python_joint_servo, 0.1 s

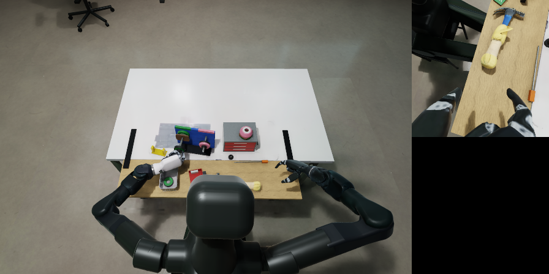R joints -85 -88 104 -10 38 -4 10, 389 -305 179, -17 47 -87, 95 30 -2, 65, tips 8 80 176, 8 162 189, -5 90 119, -23 94 124, -42 95 121. L joints -42 54 -50 8 114 5 38, 523 199 129, 97 -12 -19, -12 -99 0, 29, tips -14 109 165, -14 163 173, 1 110 113, 22 112 112, 38 116 113. Camera -89 12 1257, 53 4 -85, 4 -100 -1
right.servo_j([-1.479, -1.528, 1.807, -0.166, 0.661, -0.071, 0.173])
right.gripper.move(0.065)
right.move_thumb(0.008, 0.080, 0.176)
right.move_index(0.008, 0.162, 0.189)
right.move_middle(-0.005, 0.090, 0.119)
right.move_ring(-0.023, 0.094, 0.124)
right.move_little(-0.042, 0.095, 0.121)
left.servo_j([-0.741, 0.935, -0.874, 0.138, 1.990, 0.095, 0.658])
left.gripper.move(0.029)
left.move_thumb(-0.014, 0.109, 0.165)
left.move_index(-0.014, 0.163, 0.173)
left.move_middle(0.001, 0.110, 0.113)
left.move_ring(0.022, 0.112, 0.112)
left.move_little(0.038, 0.116, 0.113)

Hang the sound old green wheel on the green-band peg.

right.gripper.move(0.070)
right.move_thumb(0.008, 0.081, 0.176)
right.move_index(0.008, 0.161, 0.189)
left.servo_j([-0.747, 0.922, -0.876, 0.185, 1.994, 0.108, 0.697])
left.gripper.move(0.000)
left.move_index(-0.014, 0.164, 0.173)
